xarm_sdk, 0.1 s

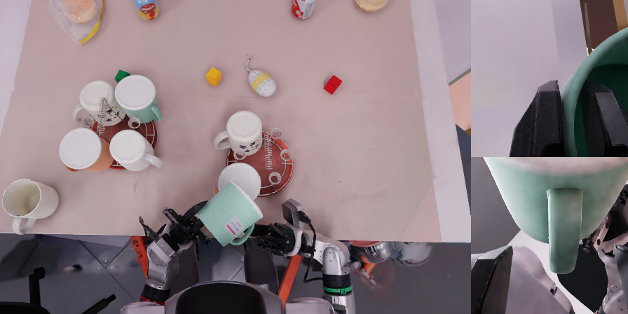R 149 -53 170, 14 88 46, 46 36 -81, 54. L 201 35 229, 46 -59 66, -73 -68 -10, 11. Camera 137 -5 853, 26 -3 -97, -2 -100 2
right.set_servo_cartesian([148.6, -52.8, 170.4, -60.4, -20.7, -20.2])
right.set_gripper_position(549)
left.set_servo_cartesian([200.7, 35.4, 229.4, -8.4, -48.3, 139.2])
left.set_gripper_position(114)

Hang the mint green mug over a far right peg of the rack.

right.set_servo_cartesian([147.6, -42.8, 174.5, -60.2, -20.5, -20.5])
right.set_gripper_position(553)
left.set_servo_cartesian([200.8, 35.3, 229.6, -8.4, -48.3, 139.2])
left.set_gripper_position(0)
